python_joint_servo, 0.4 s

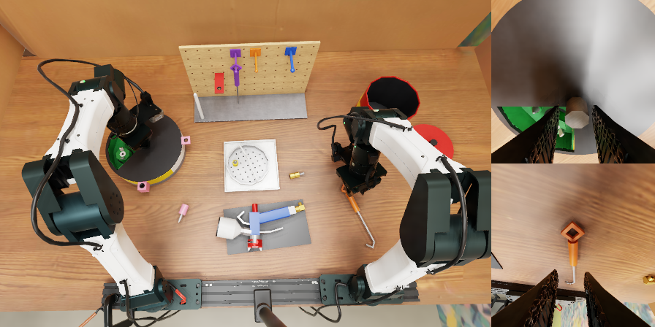R joints 2 106 69 -73 7 -18, 243 -264 64, -34 -13 -93, 35 -94 0, 31. L joints 10 121 97 -65 0 51, 402 322 77, 1 0 -100, -65 -76 -1, 38. Camera 68 26 801, 34 0 -94, -3 -100 -1
right.servo_j([0.028, 1.857, 1.205, -1.273, 0.121, -0.319])
right.gripper.move(0.031)
left.servo_j([0.182, 2.117, 1.702, -1.143, 0.002, 0.882])
left.gripper.move(0.038)

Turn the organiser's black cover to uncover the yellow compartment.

left.servo_j([0.183, 2.130, 1.693, -1.138, 0.003, 0.884])
left.gripper.move(0.037)
